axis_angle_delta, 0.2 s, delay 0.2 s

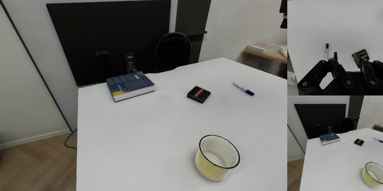R 498 -46 345, -4 -10 -99, 6 99 -10, 47. Camera 239 541 410, 77 -27 -58, -36 -93 -4

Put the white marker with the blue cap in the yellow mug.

position: 4.5 -3.6 -4.4; rotation: 0.78 0.58 -0.23 1.6; gripper: 4.6
